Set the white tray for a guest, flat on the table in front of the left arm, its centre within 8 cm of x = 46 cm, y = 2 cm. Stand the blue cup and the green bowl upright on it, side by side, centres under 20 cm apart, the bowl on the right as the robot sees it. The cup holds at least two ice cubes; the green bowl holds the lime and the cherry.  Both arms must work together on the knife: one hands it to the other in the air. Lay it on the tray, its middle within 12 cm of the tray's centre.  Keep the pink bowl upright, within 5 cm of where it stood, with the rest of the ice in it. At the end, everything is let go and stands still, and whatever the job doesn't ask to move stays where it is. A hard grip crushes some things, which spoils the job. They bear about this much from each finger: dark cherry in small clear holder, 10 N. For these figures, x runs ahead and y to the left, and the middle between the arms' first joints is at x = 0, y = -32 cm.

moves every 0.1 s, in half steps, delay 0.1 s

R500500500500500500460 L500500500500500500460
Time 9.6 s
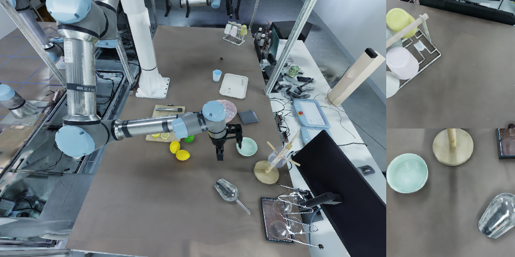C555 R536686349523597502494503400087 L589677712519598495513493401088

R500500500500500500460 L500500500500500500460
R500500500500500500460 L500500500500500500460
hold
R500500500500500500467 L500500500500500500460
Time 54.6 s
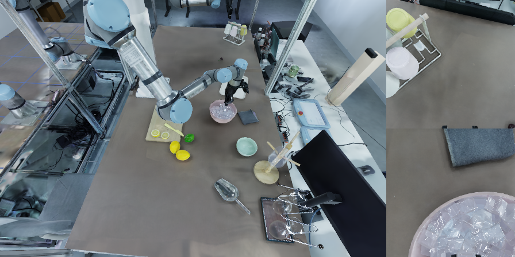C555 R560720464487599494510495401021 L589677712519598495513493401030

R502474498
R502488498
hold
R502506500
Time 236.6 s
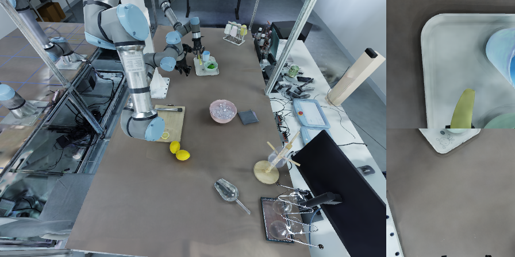C555 R485685501515594531590500455043 L515732624515594471599488511023

L500550502
L500550502
L500550502
L500550502
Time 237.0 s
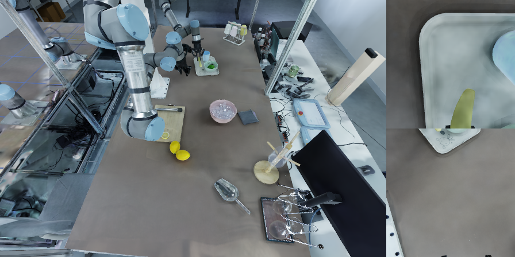C555 R485685501515594531590500455043 L515738625515594471599488511023

L500550502
L502550498
L502550494
L504542494
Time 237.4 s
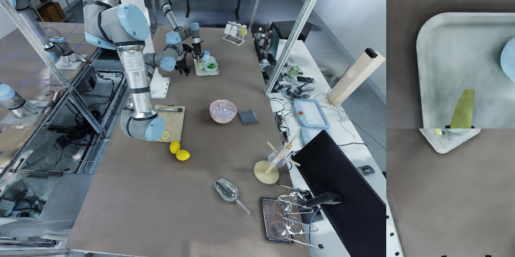C555 R485685501515594531590500455043 L515744625515594471599488511023

L504534494
L502522496500500500514
L502514496500500500511
L500508498500500500511
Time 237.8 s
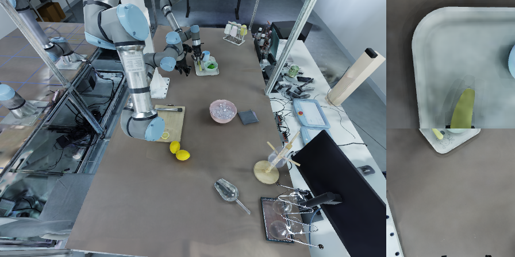C555 R485685501515594531590500455043 L515748624515594471599488511023

L500506498500500500511
L500504498500500500510
hold
hold
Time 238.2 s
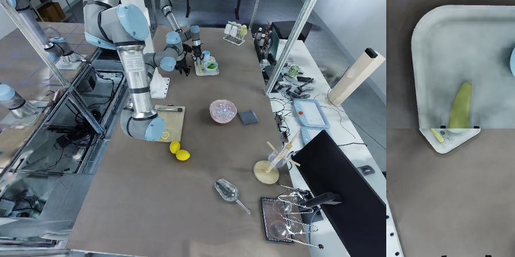C555 R485685501515594531590500455043 L515748624515594471599488511034

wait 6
L498462504
L495424508
L484396531
L472380552
L459380573
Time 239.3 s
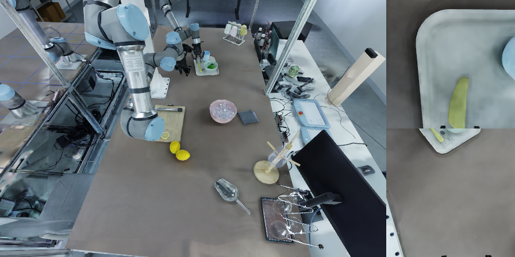C555 R485685501515594531590500455043 L515742625515594471599488511034

L452382586
L447386594
L443388598
L441388601
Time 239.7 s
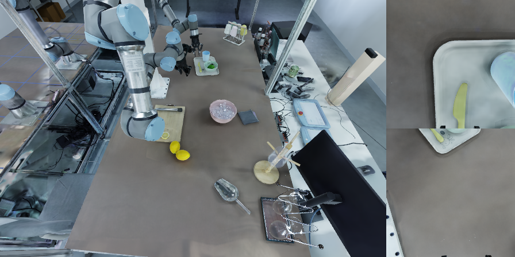C555 R485685501515594531590500455043 L509728635515594471599488511034

L441388601
L455414575
L468440552
L482464529
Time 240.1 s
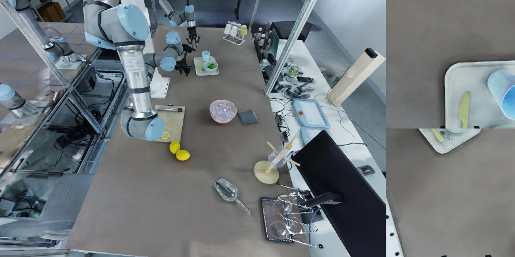C555 R485685501515594531590500455043 L503716646515594471599488511034

L491482515
L494490506
L498494502
hold
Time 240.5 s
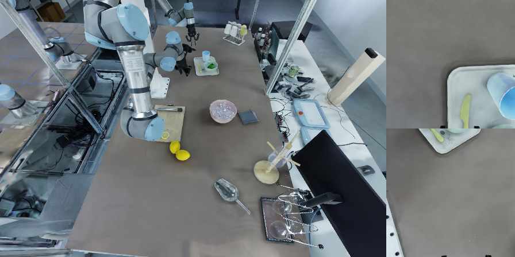C555 R485685501515594531590500455043 L501713649515594471599488511034

hold
hold
hold
hold
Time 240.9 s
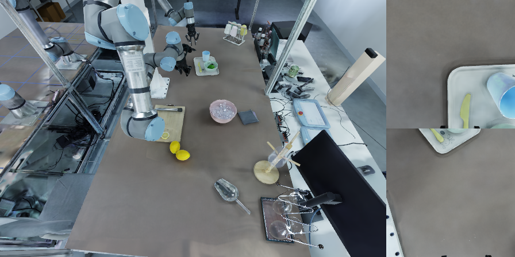C555 R485685501515594531590500455043 L501712649515594471599488511034

hold
hold
hold
hold
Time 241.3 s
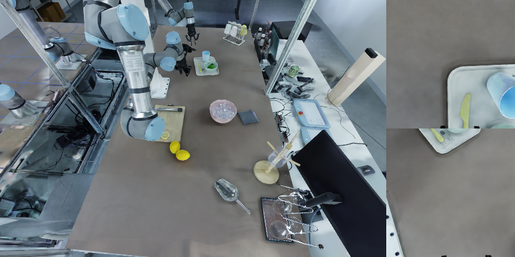C555 R485685501515594531590500455043 L501712649515594471599488511034

hold
hold
hold
hold
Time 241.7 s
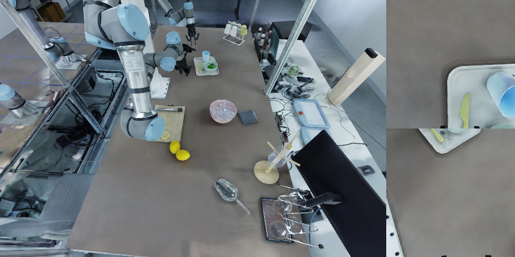C555 R485685501515594531590500455043 L501712648515594471599488511034

hold
hold
hold
hold
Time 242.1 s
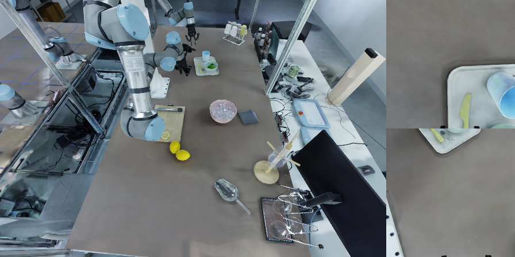C555 R485685501515594531590500455043 L501712649515594471599488511034

done
